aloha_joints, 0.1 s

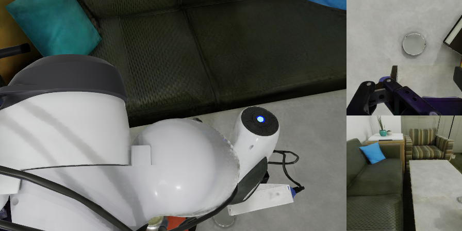R joints -31 61 26 -102 -50 151 -52, 597 -23 190, -1 0 -100, -98 18 1, 81. Camera 315 -312 1093, 21 52 -83, 92 -38 0
[-0.543, 1.072, 0.462, -1.774, -0.877, 2.641, -0.908, 0.90]

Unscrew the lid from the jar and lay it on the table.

[-0.543, 1.081, 0.462, -1.766, -0.879, 2.642, -0.909, 0.90]
